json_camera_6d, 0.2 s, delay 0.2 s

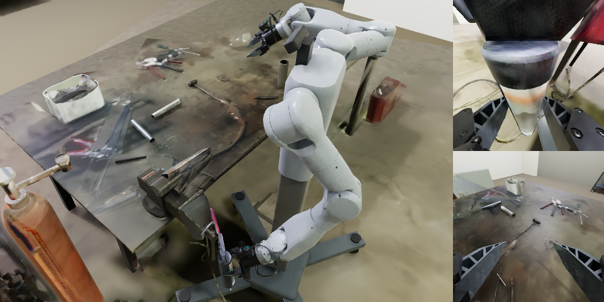R 97 -436 1527, -81 40 43, 4 -70 71, 82. L -4 436 1309, -81 45 37, -11 -74 66, 48. Camera 963, 0 -72 -70
{"right": {"position": [0.097, -0.436, 1.527], "rotation": [-0.587, -0.590, -0.555, 0.037, -0.704, 0.709], "gripper": 0.082}, "left": {"position": [-0.004, 0.436, 1.309], "rotation": [-0.570, -0.497, -0.654, -0.112, -0.742, 0.661], "gripper": 0.048}}

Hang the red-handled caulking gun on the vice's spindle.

{"right": {"position": [0.097, -0.436, 1.527], "rotation": [-0.587, -0.590, -0.555, 0.037, -0.704, 0.709], "gripper": 0.082}, "left": {"position": [-0.031, 0.475, 1.308], "rotation": [-0.509, -0.581, -0.635, -0.111, -0.688, 0.717], "gripper": 0.005}}
